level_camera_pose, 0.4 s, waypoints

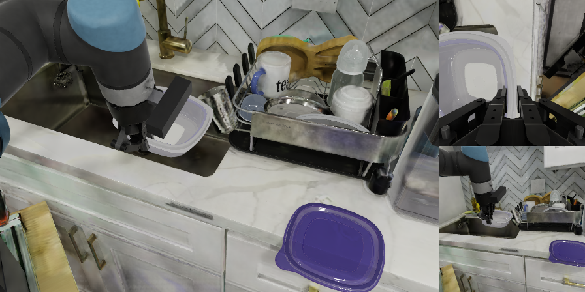R -134 412 495, -3 93 36, -40 32 -86, 12. Camera 559, 0 66 76, 100 0 0
R466603374497593536460532414012

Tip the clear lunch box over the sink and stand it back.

R454599392459575552445524420000
